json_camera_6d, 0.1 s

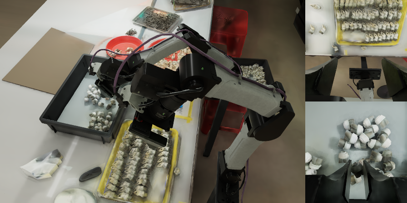R -224 -37 1119, -75 25 61, 23 -76 60, 21. L 5 85 691, -45 50 74, 20 -75 63, 87. Camera 908, -1 -64 -77
{"right": {"position": [-0.224, -0.037, 1.119], "rotation": [-0.616, -0.595, -0.516, 0.234, -0.764, 0.601], "gripper": 0.021}, "left": {"position": [0.005, 0.085, 0.691], "rotation": [-0.868, -0.434, -0.240, 0.202, -0.751, 0.629], "gripper": 0.087}}

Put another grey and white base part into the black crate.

{"right": {"position": [-0.222, -0.031, 1.128], "rotation": [-0.626, -0.594, -0.506, 0.236, -0.762, 0.603], "gripper": 0.000}, "left": {"position": [0.005, 0.085, 0.691], "rotation": [-0.868, -0.435, -0.240, 0.202, -0.751, 0.629], "gripper": 0.087}}
